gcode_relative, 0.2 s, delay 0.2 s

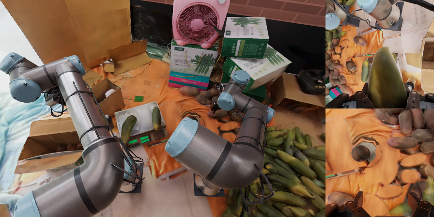R 360 -299 337, 0 0 -100, 9 -100 0, 83. L 258 417 530, 11 -45 -89, -20 86 -46, 61. Camera -195 43 1211, 54 0 -84, 4 -100 2

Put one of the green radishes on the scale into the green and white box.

T1 G91 G1 X0.0 Y0.0 Z0.0 A0.0 B0.0 C0.0 S83.2
T2 G91 G1 X-14.6 Y46.1 Z-10.9 A0.1 B-0.1 C0.0 S20.6
